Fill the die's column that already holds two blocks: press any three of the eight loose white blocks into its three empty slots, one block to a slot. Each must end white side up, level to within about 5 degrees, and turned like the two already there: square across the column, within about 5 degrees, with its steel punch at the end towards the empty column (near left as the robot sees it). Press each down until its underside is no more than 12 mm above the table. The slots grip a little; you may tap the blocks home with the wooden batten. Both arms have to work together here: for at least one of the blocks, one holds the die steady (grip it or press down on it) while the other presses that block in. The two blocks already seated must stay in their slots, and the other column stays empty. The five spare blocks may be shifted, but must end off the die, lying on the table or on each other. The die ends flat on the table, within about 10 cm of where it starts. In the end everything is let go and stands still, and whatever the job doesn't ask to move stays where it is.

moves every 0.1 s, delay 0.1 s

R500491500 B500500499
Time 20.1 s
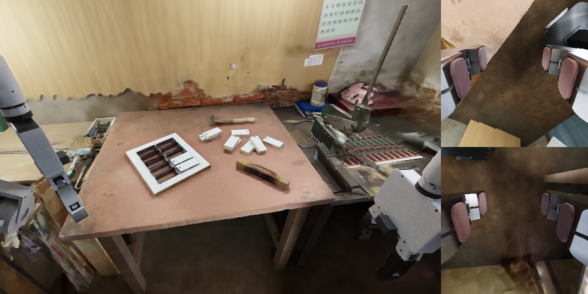C537 R610657327500600500501500600101e663596295 L389627348502600493573494432102e363586320 E500537

R499482502
R498476503
R498473502e482499520
R498478503e479504519
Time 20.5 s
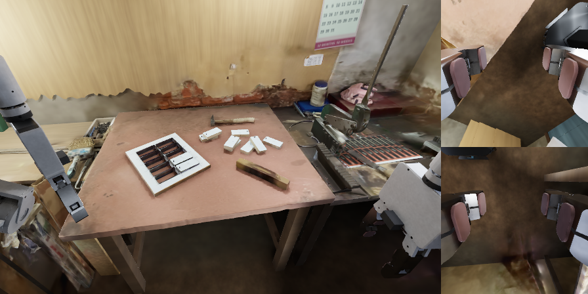C537 R611648326501600499502501600101e661594298 L389627348502600493573494432102e363586320 E500537

R494483503
R496490503
R498497502
R498499501
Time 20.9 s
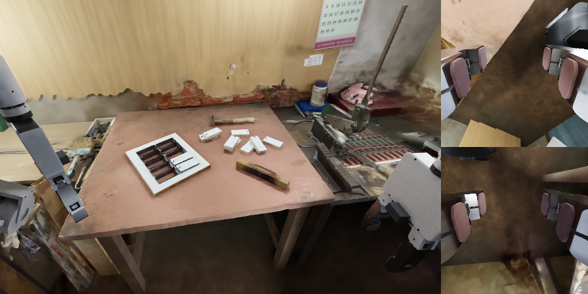C537 R610644327500600500502500600101e657593302 L389627348502600493573494432102e363585320 E500537

R498499502
R499499502
R499500501
hold
R499493501e499492501 L500493500e500493500
R499486501e499485501 L500486500e500486500
R500483501e498483499 L500483501e500483499
R501483501e498483497 L500483501e501483497
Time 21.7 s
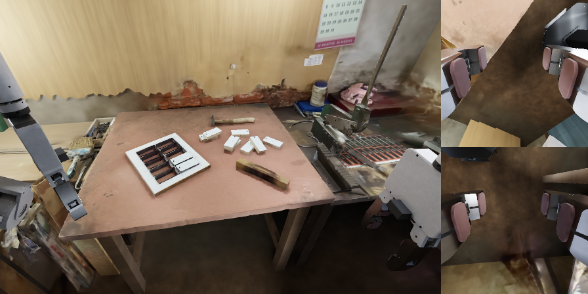C537 R610640327500600500501500600101e657590303 L390623348502600493573493432102e362582321 E500537

R500482500e498481497 L500482500e501481497
R500483500e498482495 L500483500e501482496
R500481499e497480495 L499481499e501480496
R500482500e498481496 L499482500e501481497
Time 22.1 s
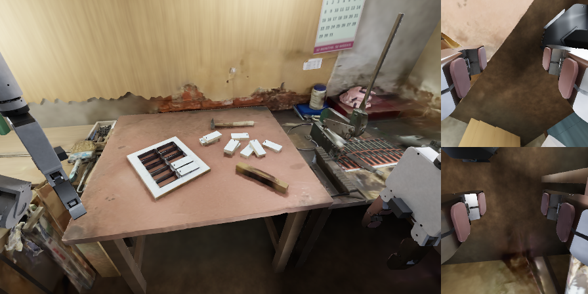C538 R616638324500600500502500600101e663588300 L396621345502600493573493432102e368580318 E500537

R500484501e499481494 L500483501e502482496
R500482500e497480495 L501482500e502480496
R500482499e497481496 L500482499e501481497
R500481500e498481497 L500482499e501481498
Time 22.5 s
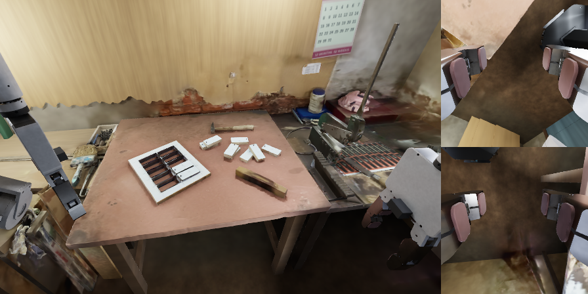C538 R609642323500600499501501600101e657592299 L389626344502600493573494432102e362584317 E500537

R501482501e497481496 L500482501e502481497
R500482500e497481496 L500481500e502480497
R500482500e498481497 L500482500e501481497
R500486501e497484496 L500486501e501484497
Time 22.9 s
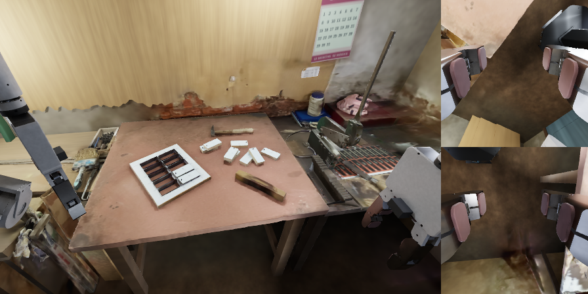C538 R614641327500600500501500600101e662592303 L394625347502600493573494432102e367584320 E500537

R500492500e497490496 L500491500e501490496
R500498500e498496495 L500497500e502497496
Re498497494 Le502498496
Re498497494 Le502498496
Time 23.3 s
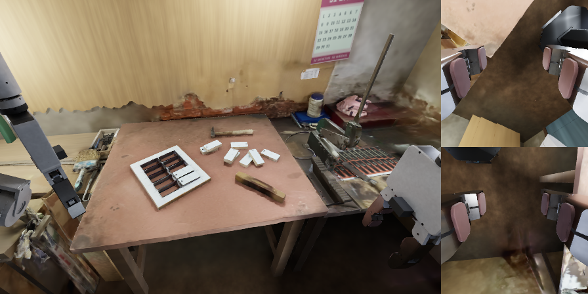C537 R610636328500600500501500600101e657587306 L390620348502600493573494432102e362578321 E500537

Re498497494 Le501498496
Re498497494
Re498497494
Re498497495
Re498497495
B505500505
B510501510
B515501514
B518501517
B519501519
B519501520
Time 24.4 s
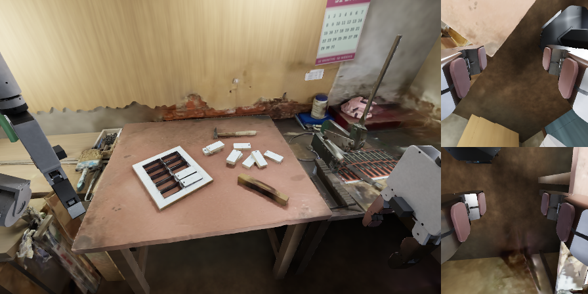C537 R612639329500600500500500600101e660589306 L392622346502600493574494433102e365581318 E500537

B519502520
B520502521
B520502521
B520502521
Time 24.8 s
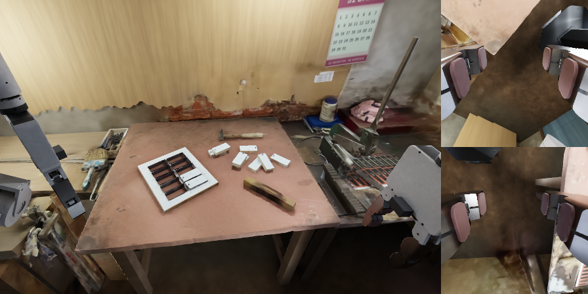C538 R612638332500600500500500600101e659589309 L391622350502600493574494433102e364580323 E500537

B520502521
B519502521
B519502521
B519502520
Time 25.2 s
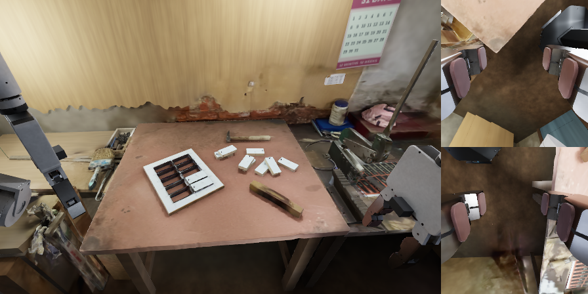C538 R615638328500600500501500600101e662589305 L394622347502600493574494433102e367580319 E500537

B520502520
B520502521
B520502521
B520502521
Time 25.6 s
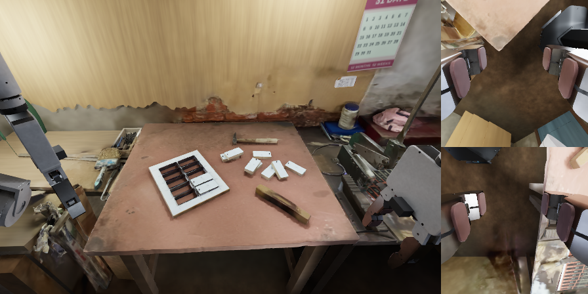C538 R612638327500600500500500600101e660588304 L391621344502600493574494433102e364580317 E500537

B520502521
B520502521
B520502521
B519502521
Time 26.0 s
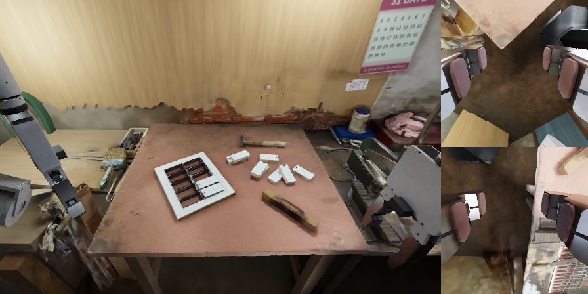C538 R609641326500600500500500600101e657591303 L389624343502600493574494433102e362583316 E500537

B519502520
B519502520
B520502521
B520502521
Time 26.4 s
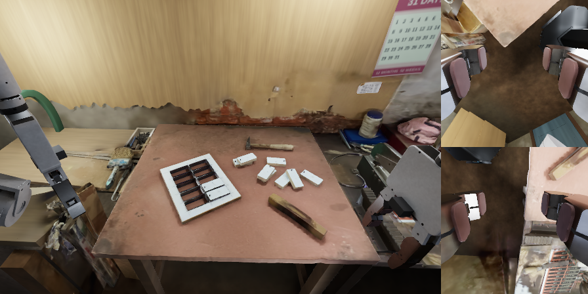C537 R612638327500600500502500600101e660588303 L392621349502600493573494432102e365580322 E500537

B520501521
B520501521
B520501521
B520502520
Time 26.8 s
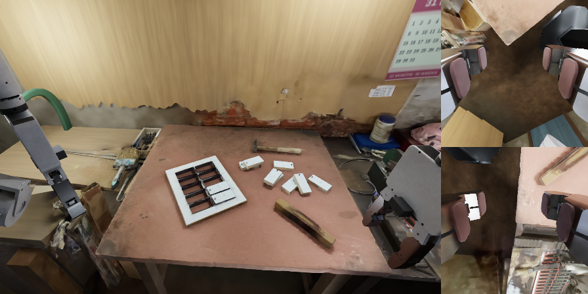C537 R610639330500600500500500600101e658590307 L390623349502600493574494433102e363581321 E500537

B520502521
B520502521
B520502521
B520502521
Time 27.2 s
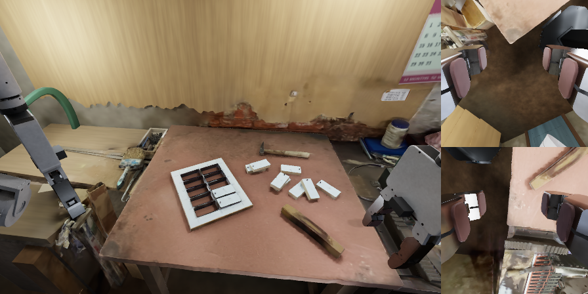C537 R612639326500600500500500600101e660590303 L391623344502600493574494433102e364581317 E500537

B520502521
B520502520
B519502521
B519502520
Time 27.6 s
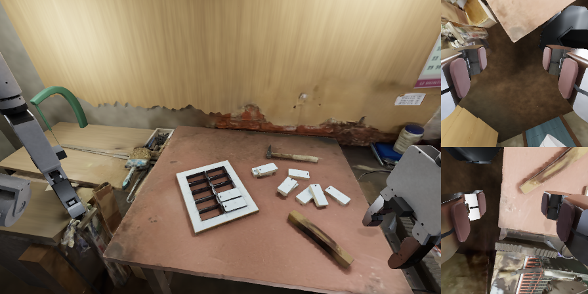C538 R612641326500600500501500600101e660592302 L392625345502600493574494433102e365583317 E500537

B519502521
B520502521
B520501521
B520501521
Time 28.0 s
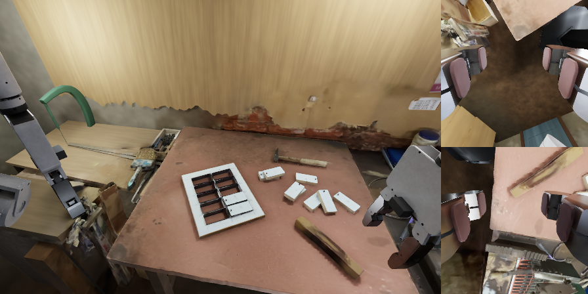C538 R610639328500600500501500600101e658590305 L390623347502600493574494433102e362581320 E500537

B520501521
B520502521
B520502521
B520502521
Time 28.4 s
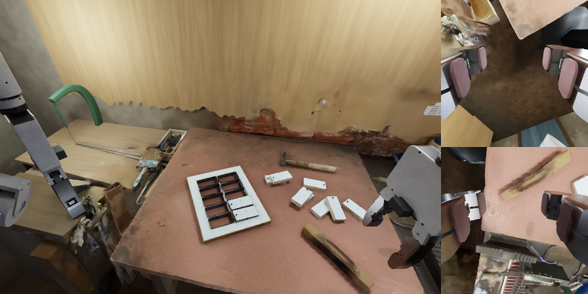C537 R610642329500600500501500600101e658592305 L390625348502600493574494433102e363584321 E500537

B520502520
B520502520
B520502521
B520501521
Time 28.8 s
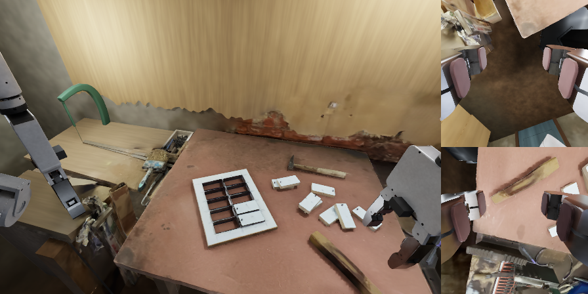C538 R612643330500600500501500600101e660593307 L392626351502600493573494432102e365585323 E500537

B520501521
B520501521
B520502521
B520502521
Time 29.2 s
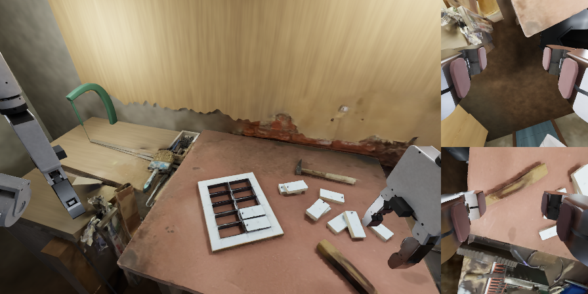C537 R611639326500600500502500600101e659589302 L391622347502600493573494432102e364581320 E500537

B520502520
B520502520
B520501520
B520501521
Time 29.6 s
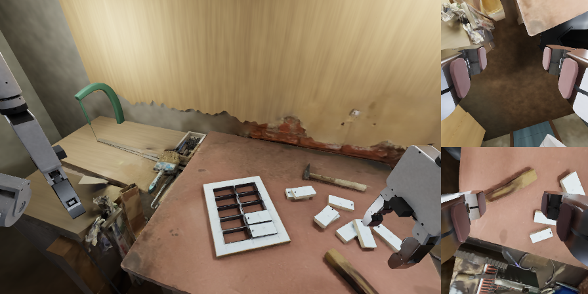C537 R613643326500600500501500600101e661593302 L393626346502600493573494432102e366585318 E500537

B520501521
B520501521
B520502521
B520502521
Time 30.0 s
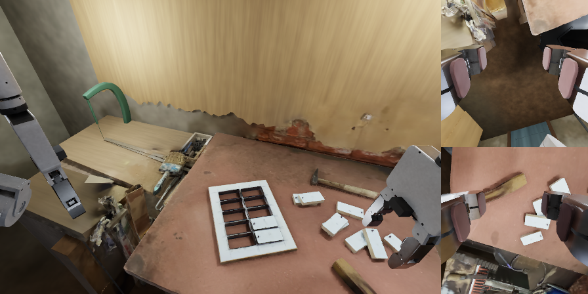C538 R608642324500600500501500600101e656593301 L388626343502600493574494433102e361584316 E500537

B520502521
B520502521
B520501521
B520501520
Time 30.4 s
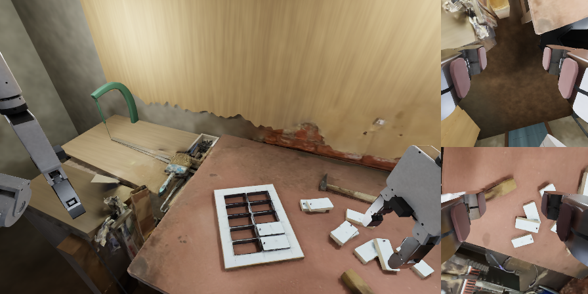C537 R611639327500600500501500600101e659590303 L391623346502600493574494433102e363581319 E500537

B520501521
B520501521
B520502521
B520502521
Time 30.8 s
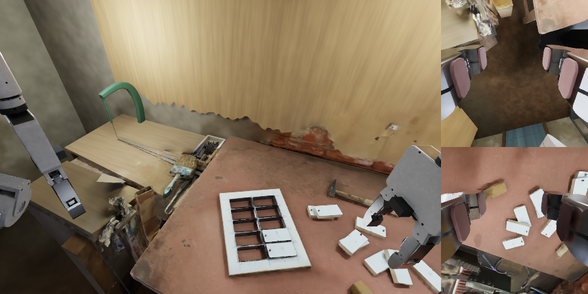C538 R609639326500600500502500600101e656589302 L389622348502600493573494432102e361581321 E500537

B520502521
B520501521
B520501521
B520501520
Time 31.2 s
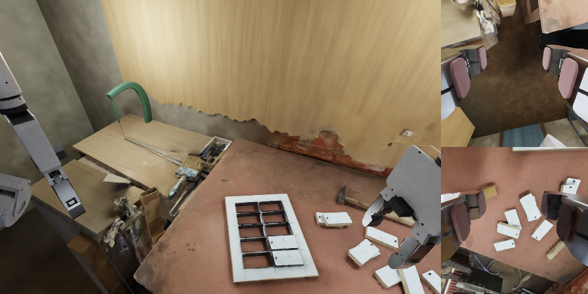C537 R607641329500600500501500600101e655591306 L387624348502600493574494433102e360583321 E500537

B520501520
B520501521
B520501521
B520501521
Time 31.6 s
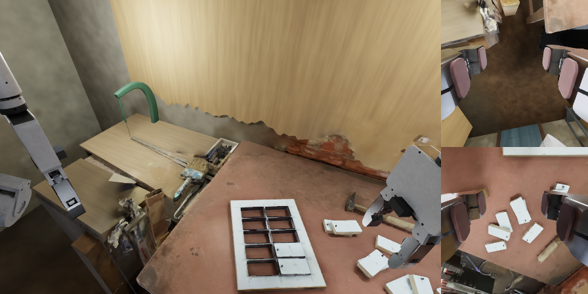C537 R612639327500600500501500600101e660589304 L392622346502600493574494433102e365581318 E500537

B520502521
B521502521
B521502521
B521501520
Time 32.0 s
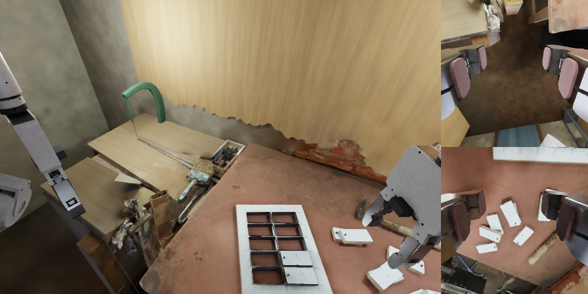C537 R605642327500600500501500600101e653593304 L385626346502600493574494433102e358584318 E500537

B520501521
B520501520
B515501515
B510501511
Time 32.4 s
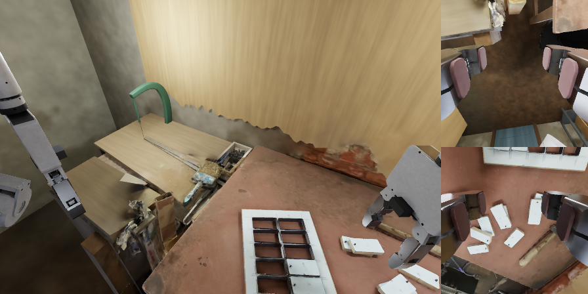C537 R609639325500600500502500600101e657589301 L389622346502600493573494432102e362581319 E500537

B506500507
hold
hold
hold
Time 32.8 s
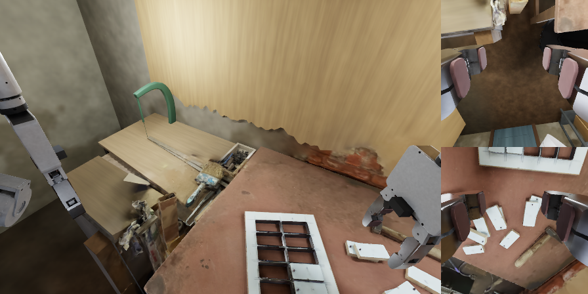C537 R611639324500600500502500600101e658590301 L390623346502600493573494432102e363581319 E498539

hold
hold
E295548
E295548
E338519
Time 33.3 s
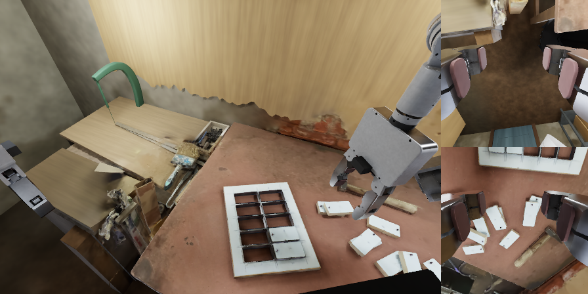C543 R598635336500600500486500599101e649585320 L377618323503600493583494444102e354577292 E483544

E409501
E475500
hold
hold
